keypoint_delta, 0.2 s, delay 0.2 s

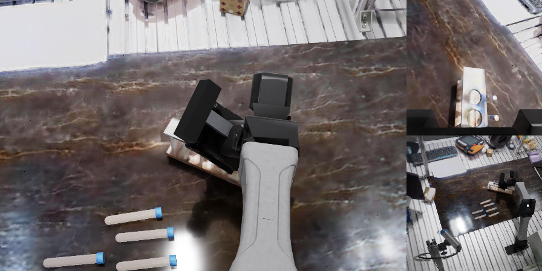R 25 725 398, -56 69 46, 42 -24 87, 34. Camera 805, 0 86 50, 100 0 0

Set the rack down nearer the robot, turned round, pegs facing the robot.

R504474470562491580546507512
